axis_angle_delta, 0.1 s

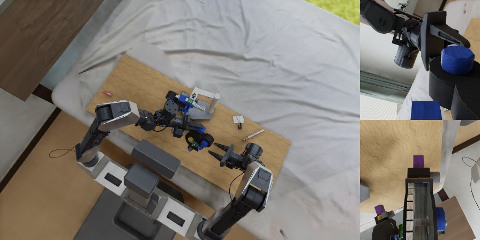R 310 -178 216, -1 93 -36, -90 15 41, 48. L 351 -72 276, 27 -92 -26, -39 14 -91, 22. Camera 148 -81 1229, 20 11 -97, 49 -87 0

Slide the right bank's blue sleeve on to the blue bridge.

right position: 0.0 0.0 0.0
left position: -0.2 -0.2 -0.4; rotation: 0.53 0.47 -0.71 0.7; gripper: 0.0
